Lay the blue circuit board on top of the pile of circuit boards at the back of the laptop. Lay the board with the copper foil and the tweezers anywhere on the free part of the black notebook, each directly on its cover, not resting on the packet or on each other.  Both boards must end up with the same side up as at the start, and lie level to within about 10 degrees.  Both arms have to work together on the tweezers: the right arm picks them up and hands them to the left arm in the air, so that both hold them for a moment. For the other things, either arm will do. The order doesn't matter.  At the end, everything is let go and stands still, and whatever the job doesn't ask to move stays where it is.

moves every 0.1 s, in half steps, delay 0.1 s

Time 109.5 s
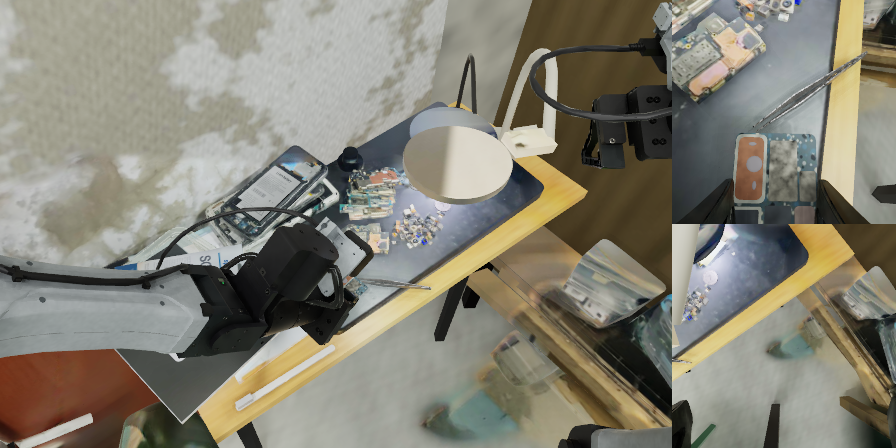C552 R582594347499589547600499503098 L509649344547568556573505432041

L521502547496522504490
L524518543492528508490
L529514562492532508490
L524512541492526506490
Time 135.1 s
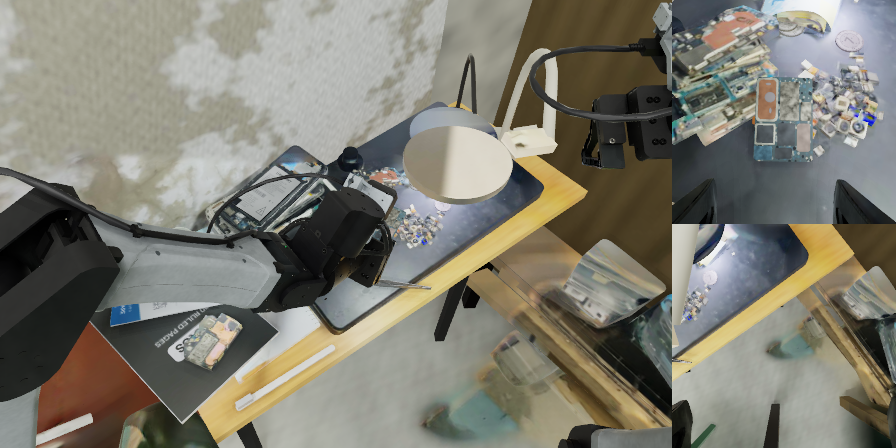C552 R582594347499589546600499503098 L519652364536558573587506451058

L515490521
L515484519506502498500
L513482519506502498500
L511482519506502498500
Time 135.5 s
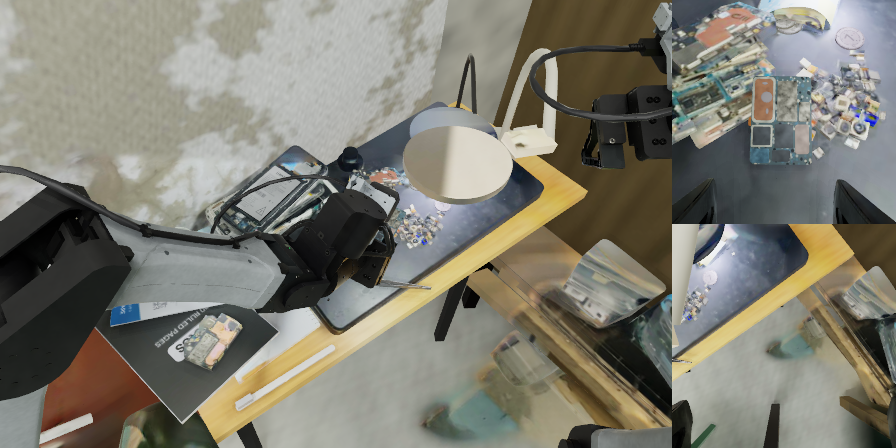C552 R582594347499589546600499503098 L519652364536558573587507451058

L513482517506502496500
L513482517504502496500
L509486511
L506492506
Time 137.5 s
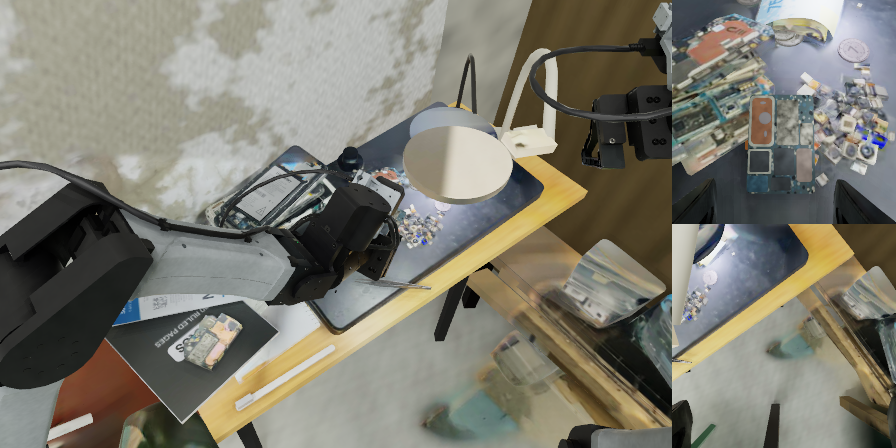C552 R582594347499589546600499503098 L522656369537557573587507451058

L513510513
L511506513
L511506513
L507504510
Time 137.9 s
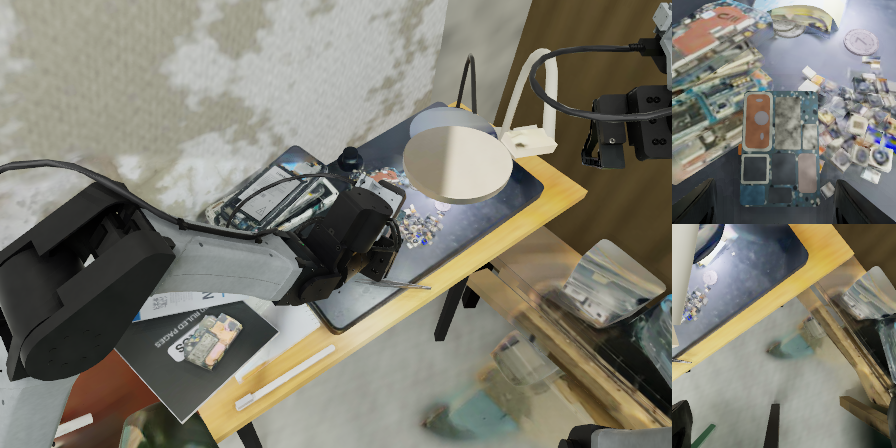C552 R582594347499589546600499503098 L523658370537557573587507451058

L507504510
L509504511
L509506511
L506508506
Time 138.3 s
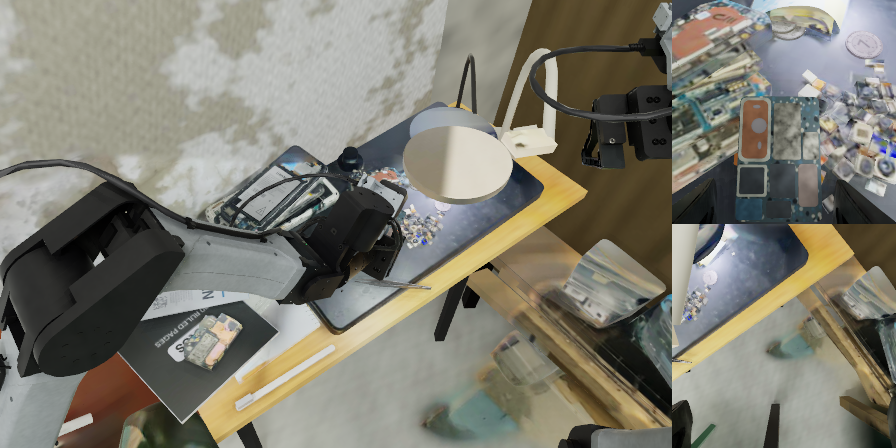C552 R582594347499589546600499503098 L524658372538556574587506451058

L502508502
L500506502
L500506502
L500506500
L500506500
L500506502
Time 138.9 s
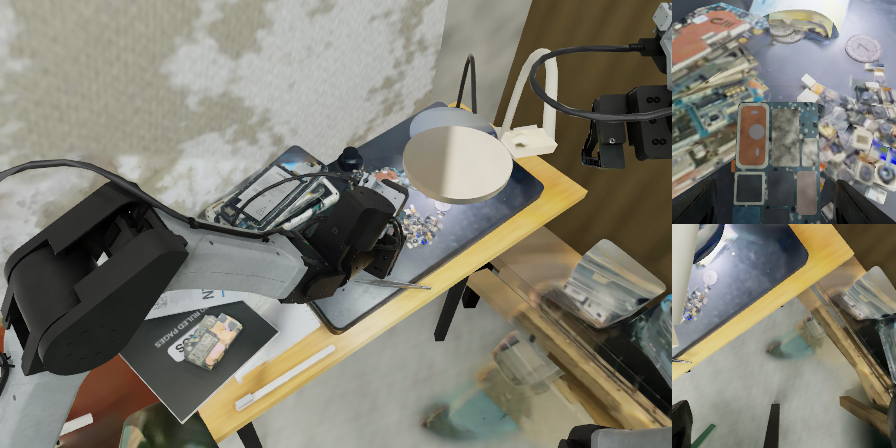C552 R582594347499589546600499503098 L524658372538556574587507451058

L500506500
L500506500500500500460
L500508500500498500460
L496506500500498502460
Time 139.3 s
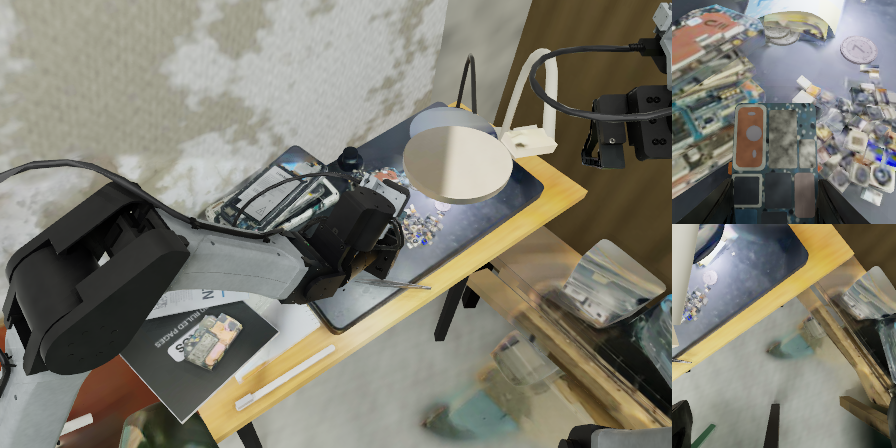C552 R582594347499589546600499503098 L525658372539555573586506450041

L496506500500498502460
L496506500500498502460
L496492500
L494476498
L492448494
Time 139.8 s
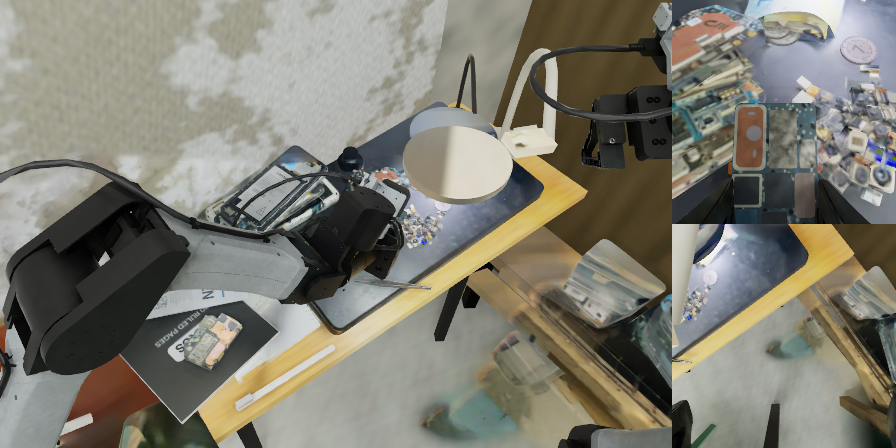C552 R582594347499589546600499503098 L525658372539556573586506450041

L489418487
L493420490
L502422498508498492490
L506428500509498488490
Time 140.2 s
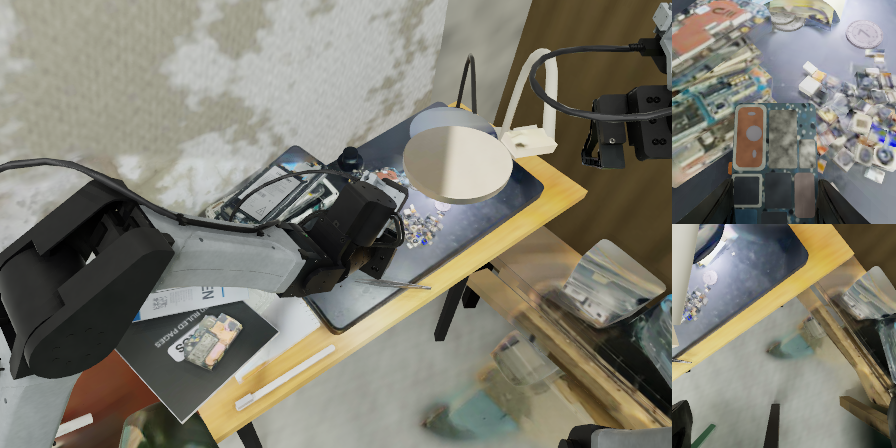C552 R582594347499589546600499503098 L522657370536560571586509450041

L506432500509498490490
L508432500509500490490
L508430500509500490490
L508436500509500488490
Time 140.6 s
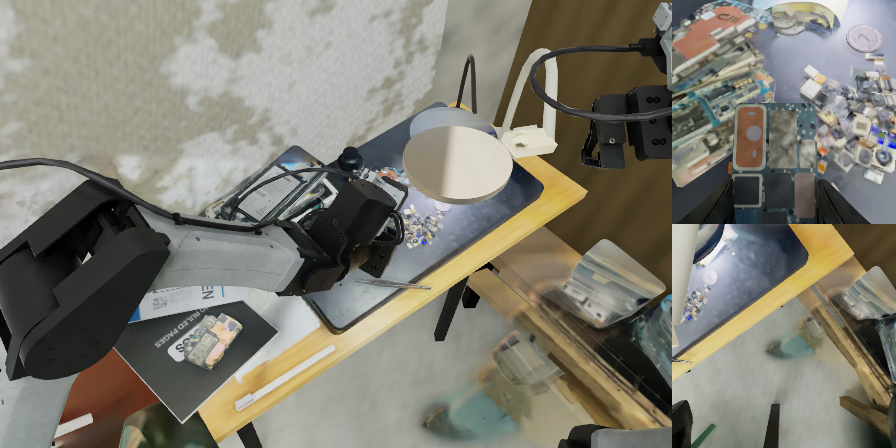C552 R582594347499589546600499503098 L522654370536559572586508450041

L508456500506500492490
L506482500
hold
hold
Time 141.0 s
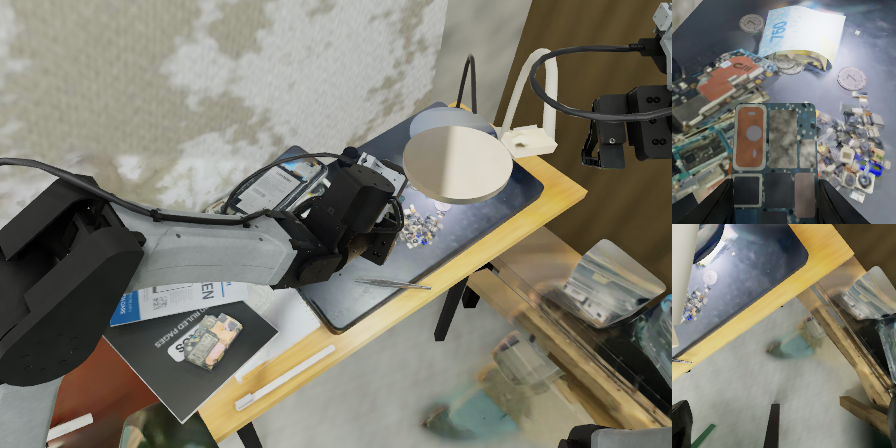C552 R582594347499589546600499503098 L523648371537556574587507451041

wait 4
L500504500
L500504498
L500504498
L500504500
L498504500
L500504500
L500504498
L500504498
L500504500
L500504500
L493496518492506504490
L486490537482510505490
L487476559474518507490
L486474575468522508490
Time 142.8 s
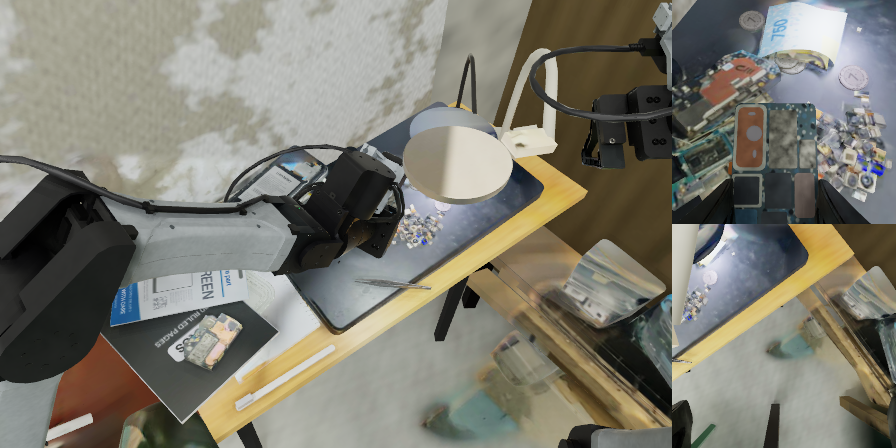C552 R582594347499589546600499503098 L520644377536565567585506448041

L495492550476522505490
L506508540476524505490
L508522531471526510490
L510520535475524509490
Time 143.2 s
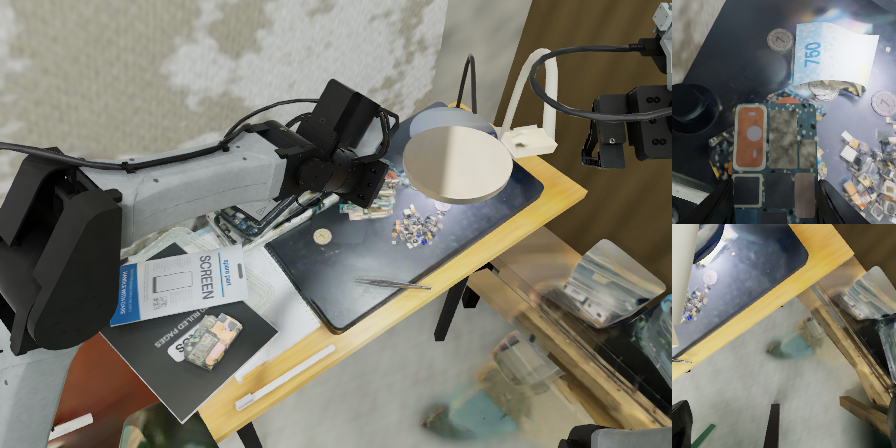C552 R582594347499589546600499503098 L519641386537576554581502441041

L504526530484518503490
L505536518490514501490
L506546506492512502490
L504548502490510503490
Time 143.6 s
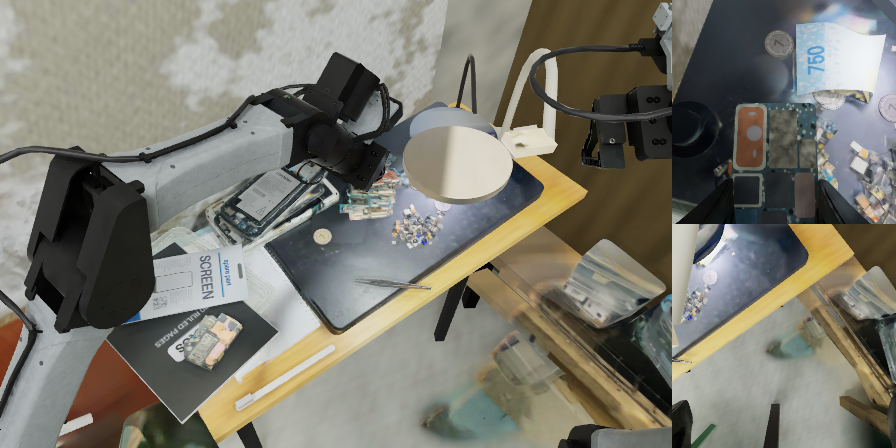C552 R582594347499589546600499503098 L520643389539577550578501438041

L500542504492506504490
L500538504494504502490
L498538504494504502490
L498540504494504502490
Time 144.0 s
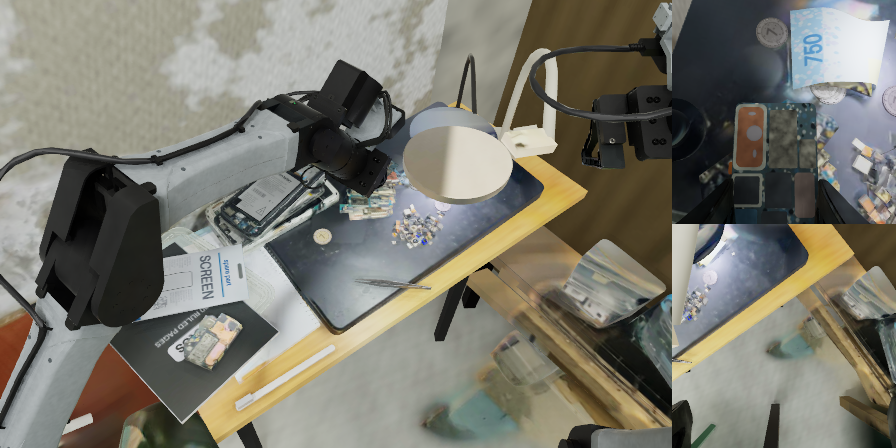C552 R582594347499589546600499503098 L521645390539578549577501437041

L496544504494504502490
L496538504494504502490
L494534500494504502490
L492534500492504502490
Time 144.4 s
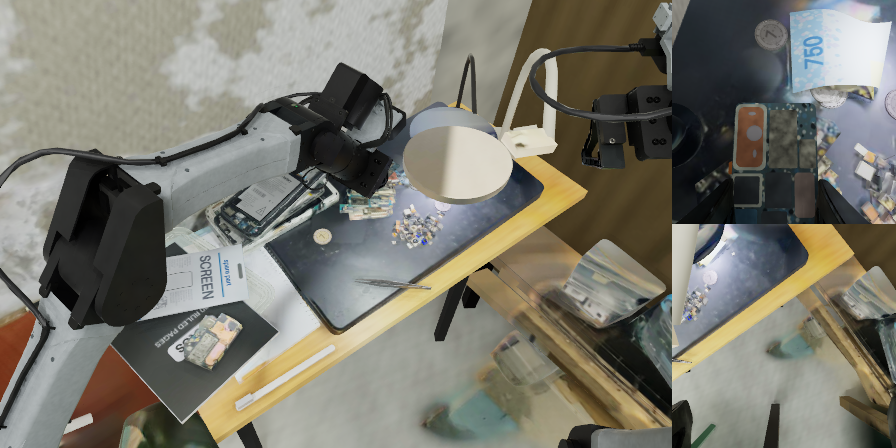C552 R582594347499589546600499503098 L521646390540577549577501436041

L492534500492504502490
L492536500492502504490
L492536498492502504490
L494530498494502504490
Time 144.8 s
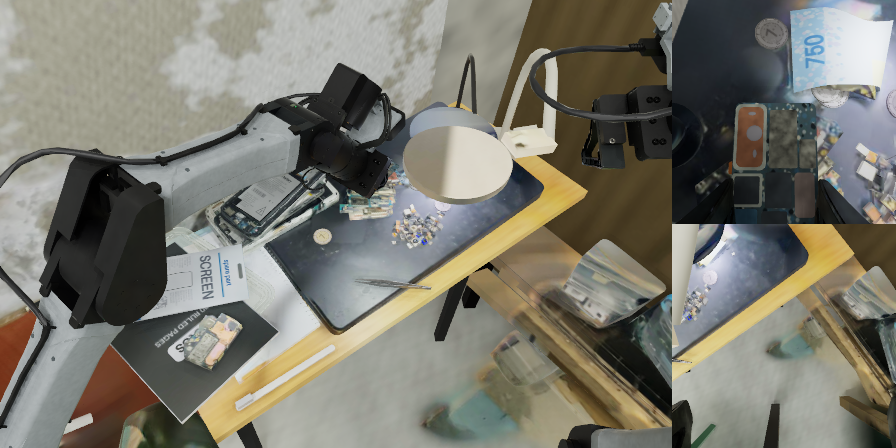C552 R582594347499589546600499503098 L521649390540578547577500436041

L494516498
L496508496
L496506496
L498506496
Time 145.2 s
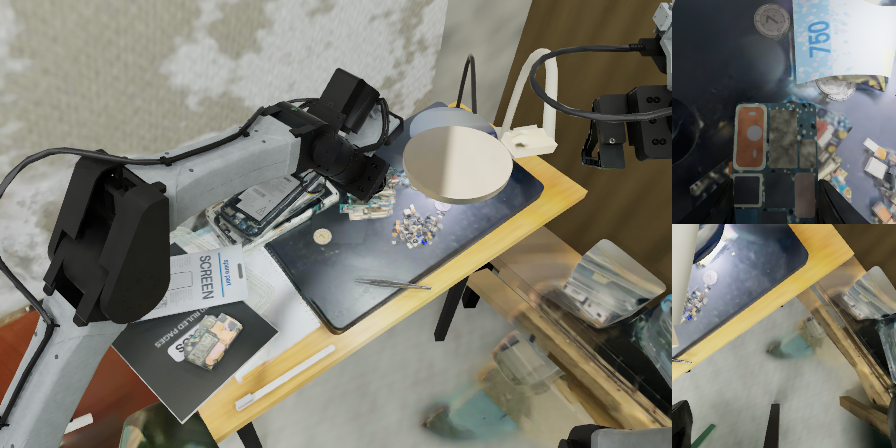C552 R582594347499588547600499504098 L521650390540579547576499435042

L498506496
L498506496
L498506498
L498506498
L498506498
L498506498
L498506498
L498504498
L498504498
L498504498
L498504500
L498504498
L498504498
L498504498
R492518496504490500500 L498504498500500500524
R482536491508480498500 L498504498500500500524
R469558480512464501500 L498504498498500500520
R457564474516454503500 L494504504
R451568473518448505500 L494504504
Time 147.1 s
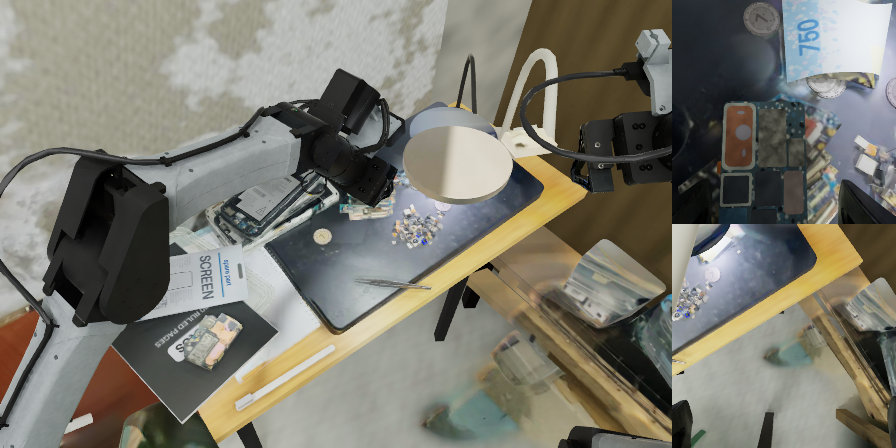C552 R579602346495585552599497515098 L521650389542579545575498434063

R449570475518446505500 L494502506
R447570477518444507500 L494500506
R445570477518442509500 L494498506
R443566481519442511485 L496484508
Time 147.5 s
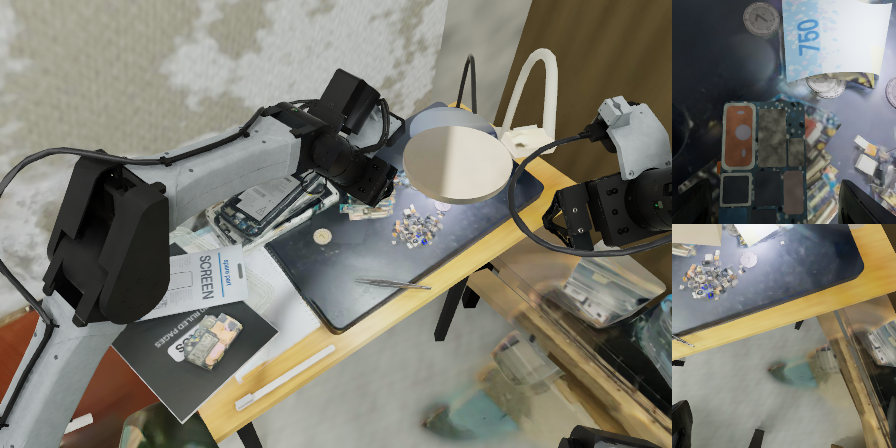C552 R574615342480580556592496538098 L521650389542579545575498434063

R441564483519440511485 L497472510
R439560487519440513477 L497446510
R439560489519440513484 L501420514508496496500
R436556493517440515477 L496404504508486496500
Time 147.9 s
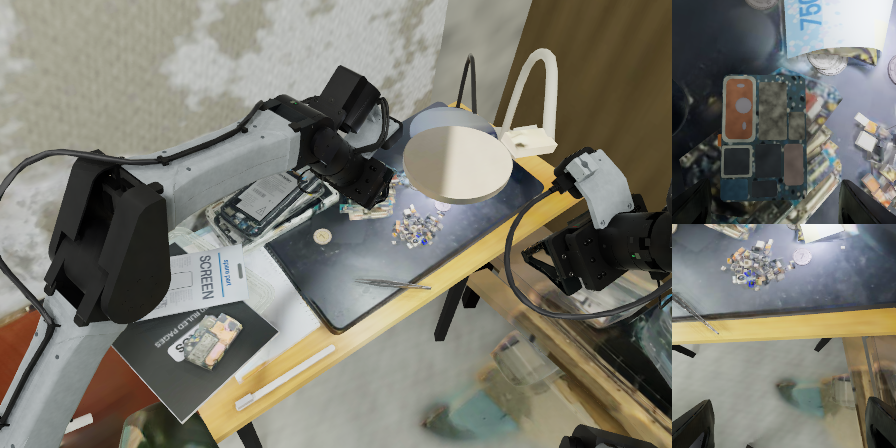C552 R565628340460574554577495564065 L518649386536585539575498434063

R434556494515440517484 L488392495508474496500
R430556498515442517477 L479402481504462498500
R426554500513442519484 L477392473506454496500
R420550502511440519492 L480386467508450494500
